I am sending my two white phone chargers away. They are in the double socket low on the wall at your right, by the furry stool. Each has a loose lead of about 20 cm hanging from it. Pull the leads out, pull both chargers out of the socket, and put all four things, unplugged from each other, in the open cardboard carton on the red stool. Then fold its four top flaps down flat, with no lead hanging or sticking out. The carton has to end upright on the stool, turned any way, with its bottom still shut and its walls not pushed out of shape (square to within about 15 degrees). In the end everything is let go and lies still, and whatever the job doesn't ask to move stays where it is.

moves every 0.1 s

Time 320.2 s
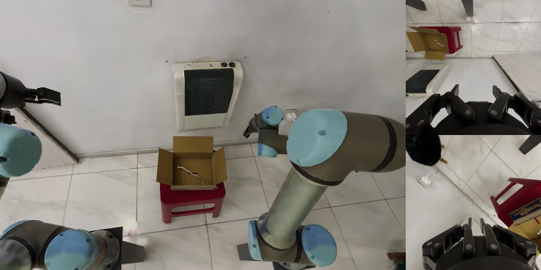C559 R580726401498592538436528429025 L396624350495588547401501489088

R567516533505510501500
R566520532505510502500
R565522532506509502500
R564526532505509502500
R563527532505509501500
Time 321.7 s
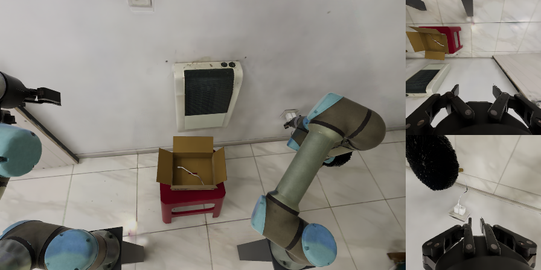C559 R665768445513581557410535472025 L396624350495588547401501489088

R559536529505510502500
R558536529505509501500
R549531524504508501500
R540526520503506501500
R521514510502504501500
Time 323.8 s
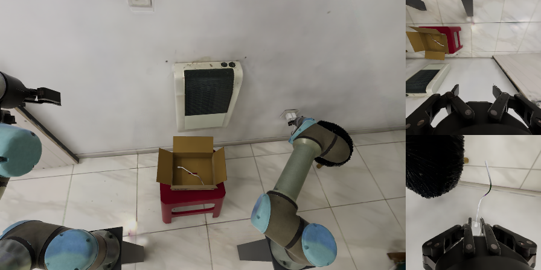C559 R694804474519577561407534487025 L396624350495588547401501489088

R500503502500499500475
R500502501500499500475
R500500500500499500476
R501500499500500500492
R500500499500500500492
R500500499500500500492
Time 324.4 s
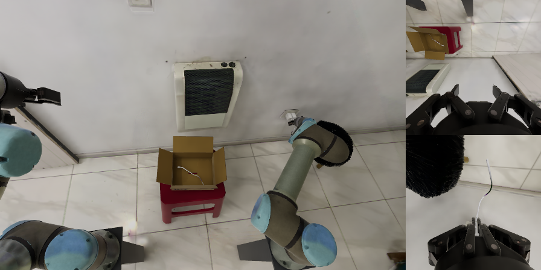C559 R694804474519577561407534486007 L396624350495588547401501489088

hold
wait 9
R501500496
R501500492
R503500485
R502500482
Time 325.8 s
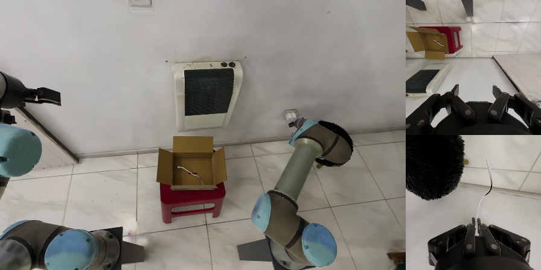C559 R695805470519577561407534486007 L396624350495588547401501489088

R503494478
R504489476
R503470483
R502456491
R500442499
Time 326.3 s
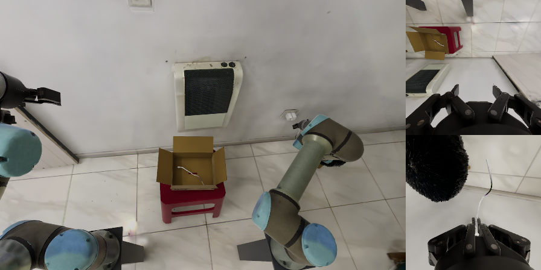C559 R696794462519577561407534486007 L396624350495588547401501489088

R500442500
R500445501
R500449500
R500469500
R500486501
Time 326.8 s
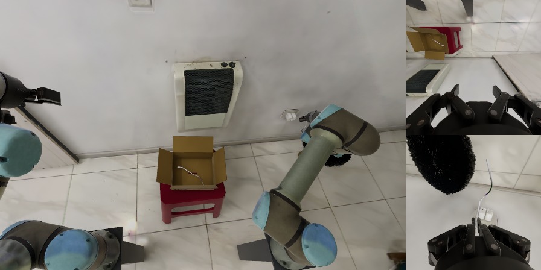C559 R696773462519577561407534486007 L396624350495588547401501489088

hold
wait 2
R491496496499499500492
R482492491499498499492
R466482482498497498492
R457475478497495497492
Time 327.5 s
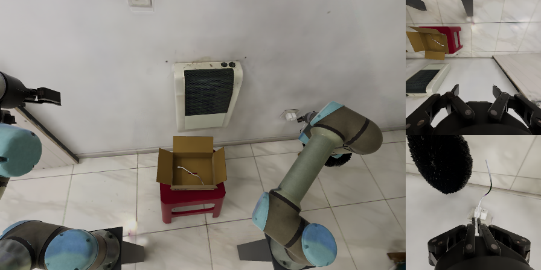C559 R689770457518578560408535483007 L396624350495588547401501489088

R448470472496494497492
R445469471496494497492
R443468470497494497492
R442468470496494497492
R443470469496493497492
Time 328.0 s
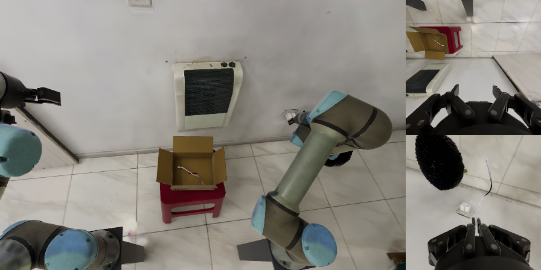C559 R663756443516581556412537471007 L396624350495588547401501489088

R442471469496493497492
R441473469497493497492
R440473470497494497492
R439475469496494498492
R440476470496494498492
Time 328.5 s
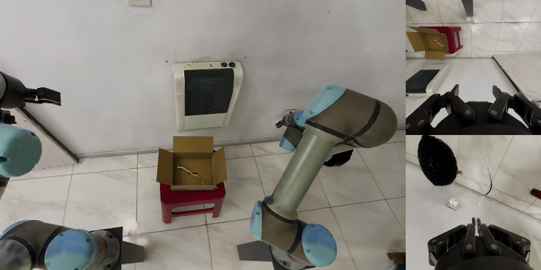C559 R636745428514584552417538460007 L396624350495588547401501489088

R439479469496493497492
R438480469496493497492
R437481469496493497492
R437482469496494498492
R437485469496494497492
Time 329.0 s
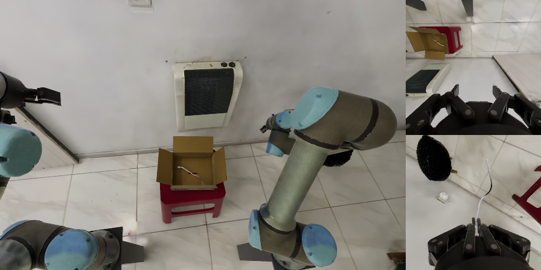C559 R607736414512587548423539449007 L396624350495588547401501489088

R437486469496494497492
R436487469496494497492
R436488469496494498493
R436490469496494497492
R436491469496493497493
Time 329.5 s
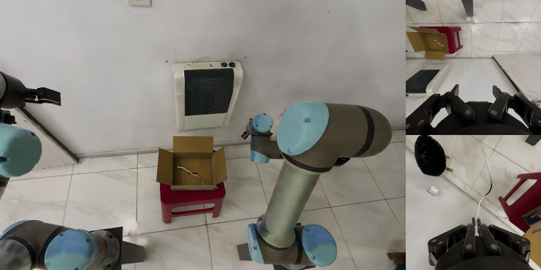C559 R578731400511590543431538439007 L396624350495588547401501489088

R435493469496493497493
R435494470496493498492
R434496470496494498493
R434495472497494497493
R434497471497494497493
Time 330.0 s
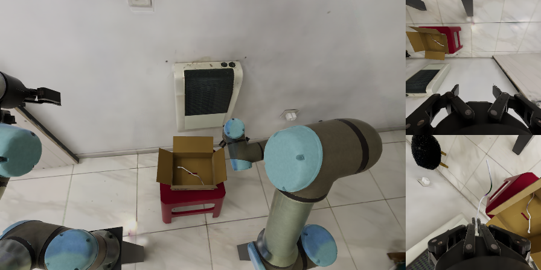C559 R548729386511592538439536429007 L396624350495588547401501489088

R435498472497494497493
R435499471496494498493
R434500472496493498493
R435501471496493498493
R436501472496494497493
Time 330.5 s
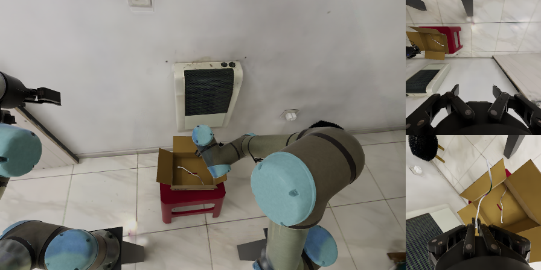C559 R518729372511594533448534421007 L396624350495588547401501489088

R446500476497495497493
R455501480497496498493
R476501489
R489500496
hold
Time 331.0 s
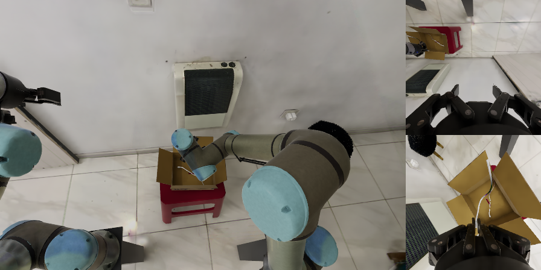C559 R504729366511594531453532418007 L396624350495588547401501489088

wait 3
R500514500
R499529500500500501493
R499548500500500502493
R500556501500500503493
R500559501
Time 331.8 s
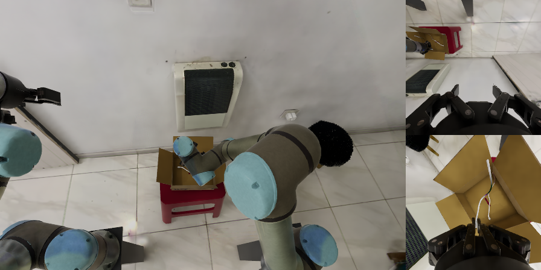C559 R503746367509595531452531418007 L396624350495588547401501489088

R500556501
R499554502
R498553503
R498545503
R499537502
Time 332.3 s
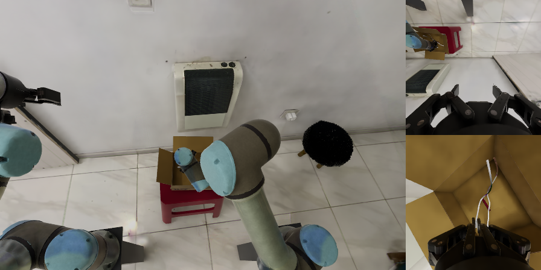C559 R502770367508595531452531418007 L396624350495588547401501489088

R500527501
R500524500
R500516500
R500511500
R500504500500500500518
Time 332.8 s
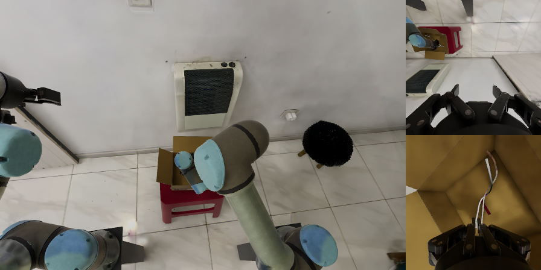C559 R502778367509595531452531418007 L396624350495588547401501489088

R500502500500500500518
R500500500500500500518
R500500500500500500507
hold
hold
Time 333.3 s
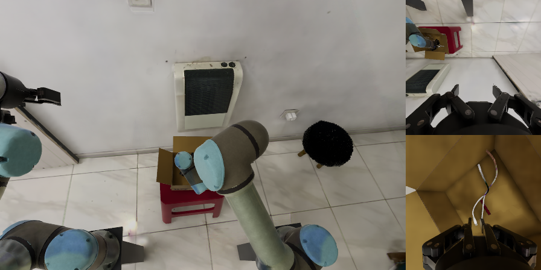C559 R502778368509595531452531418025 L396624350495588547401501489088

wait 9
R500487500
R500474500
R502457497
R504451494
R506440490499499500500
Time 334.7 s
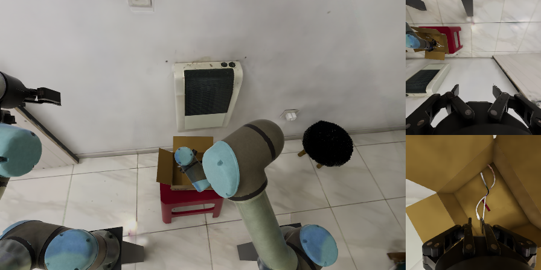C559 R503763366509595531452531418025 L396624350495588547401501489088

R506433489498499501500
R505433491489500505500
R504438496481501509500
R509443502476503512500
R514445505477504513500
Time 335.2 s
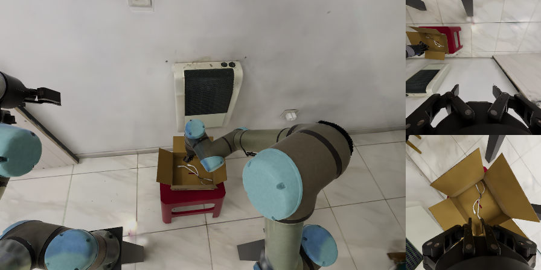C559 R507735364498600507448505414025 L396624350495588547401501489088

R525454510480508515500
R531462514481511516500
R537475517484514517500
R538482518485514517500
R539491519488515518500
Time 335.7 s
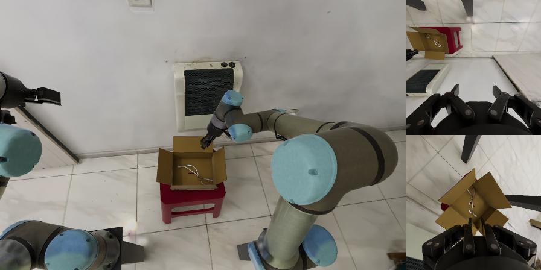C559 R522721370471594482437467429025 L396624350495588547401501489088

R540496519489516518500
R539499519491517519500
R538501519492518519500
R538501519494518519500
R538501519495518519500
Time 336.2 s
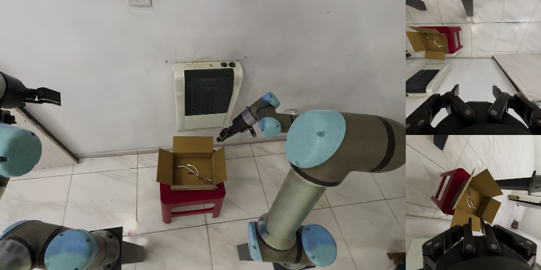C559 R539721380439578484435440453025 L396624350495588547401501489088

R538500518497518520500
R537501519498519520500
R537502519500519519500
R537503520501519519500
R538504520502519519500
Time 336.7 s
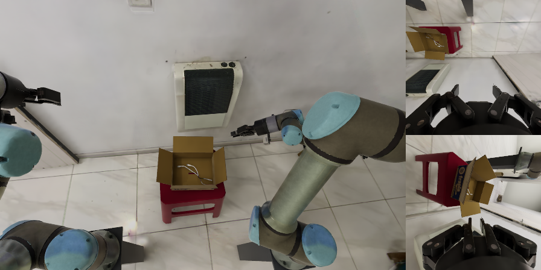C559 R557721389416554505447420472025 L396624350495588547401501489088

R538505520503520519500
R539506520504520518500
R539507520504520518500
R540509521505520517500
R540511522506520517500
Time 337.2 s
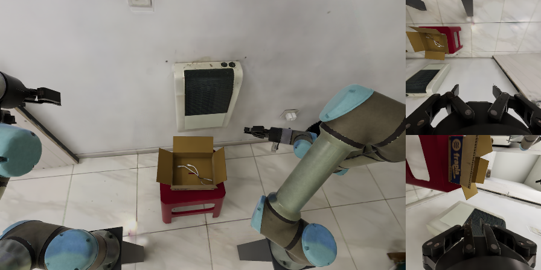C559 R575724399411527536464409481025 L396624350495588547401501489088

R541513522507520517500
R542514522507520517500
R543516523507521516500
R544518523508521515500
R545522524508521515508
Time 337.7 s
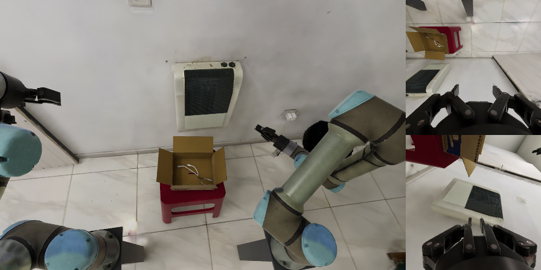C559 R594732410424499565483404479025 L396624350495588547401501489088

R547524525507521515508
R547528525506522515512
R548530525506523514505
R548535525505523513508
R549538526504523513500
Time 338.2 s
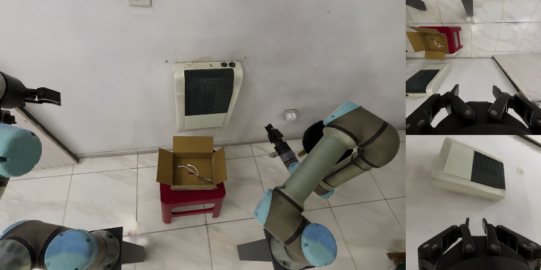C559 R617745421455478586496404473039 L396624350495588547401501489088

R548542526502524512508
R548544526501525511505
R549546526498525510509
R549547526496525509505
R549548527493525507510
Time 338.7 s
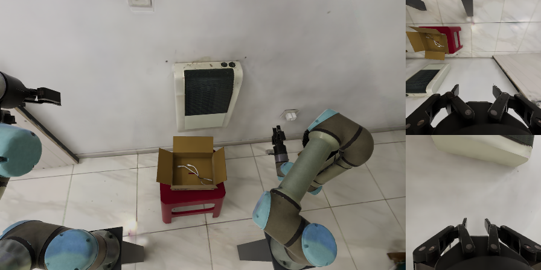C559 R640766434497475597501403475051 L396624350495588547401501489088

R548548526492525506505
R548547526490524504510
R548547525488524504505
R546544528486523502509
R544543530485522501500
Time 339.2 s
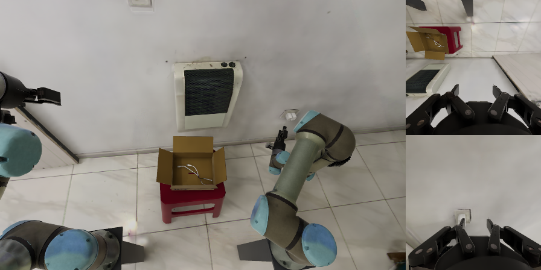C559 R662787446535494593501400493063 L396624350495588547401501489088

R538536535489515499500
R533531538495508500500
R526524539
R522520539
R512512524
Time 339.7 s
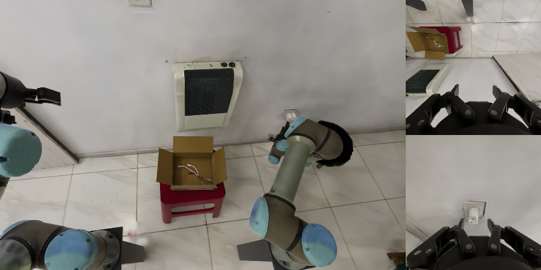C559 R676799463545500589500400500065 L396624350495588547401501489088

R504505510
R498501499
hold
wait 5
R506499511
R511499521
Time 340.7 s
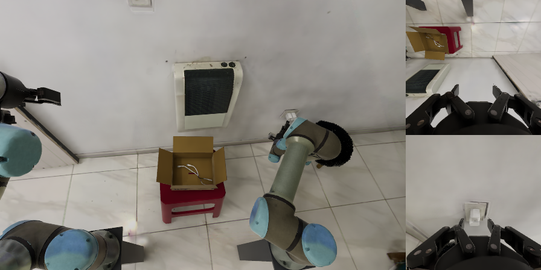C559 R677800467545500589500400500065 L396624350495588547401501489088

R515501530
R514504530
R512503525
R509502518
R506502513
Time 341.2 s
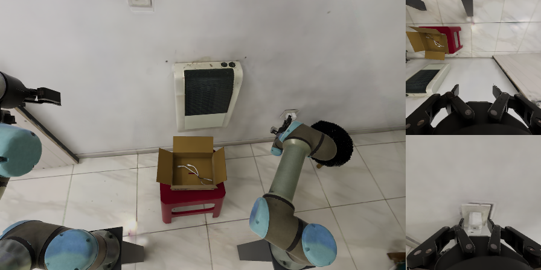C559 R683800478545500589500400500065 L396624350495588547401501489088

R506502513
R505503509
R503503506
R501503502499500500460
R501502501499500500460
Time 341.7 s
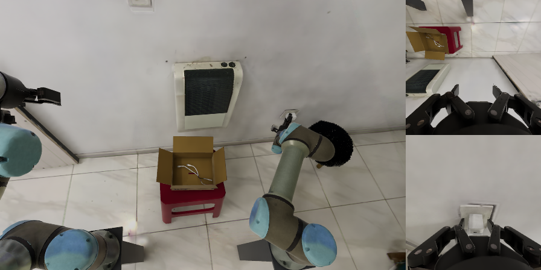C559 R685800482545500589500400500055 L396624350495588547401501489088

R500502499499500500460
R500501500500500500460
R499499498500500500462
R500500499500500500461
R500500498500500500461
